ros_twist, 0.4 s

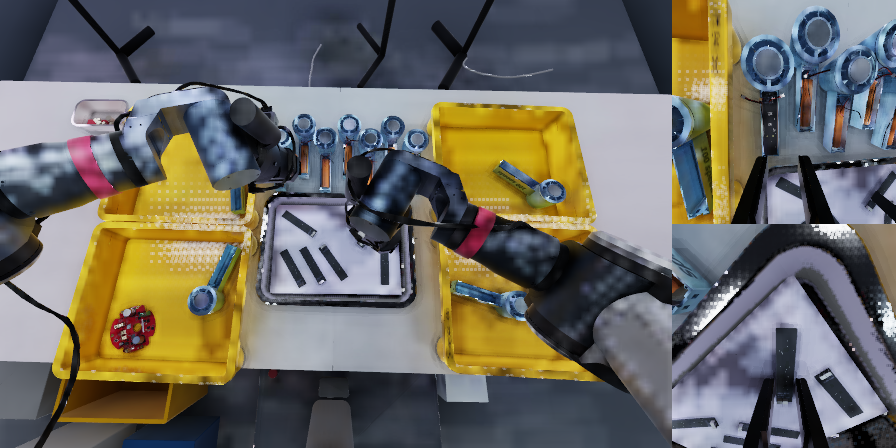R 291 -81 21, 0 0 -100, -63 -78 0, 19. L 416 124 79, 30 -11 -95, 1 -99 12, 28. Camera 137 -11 622, 28 1 -96, 3 -100 0

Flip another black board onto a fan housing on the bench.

right_twist: {linear: {x: 0.011, y: 0.027, z: 0.093}, angular: {x: 0.49, y: 0.11, z: -0.76}}
right_gripper: {position: 0.000}
left_twist: {linear: {x: -0.132, y: -0.091, z: 0.164}, angular: {x: -1.55, y: 0.11, z: -0.09}}
left_gripper: {position: 0.027}
